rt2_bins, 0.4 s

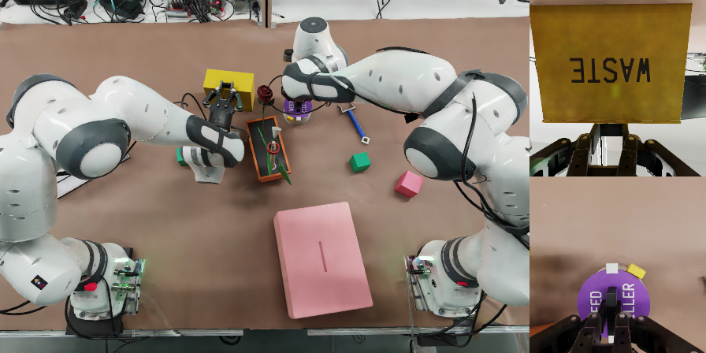R 552 -100 73, -1 2 -100, 3 -100 -2, 12. L 580 150 147, 99 -14 4, 14 99 0, 30. Camera -77 22 1045, 34 0 -94, -1 -100 0

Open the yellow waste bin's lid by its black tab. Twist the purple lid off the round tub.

0 127 128 128 128 127 146 255 128 128 128 128 128 128 254
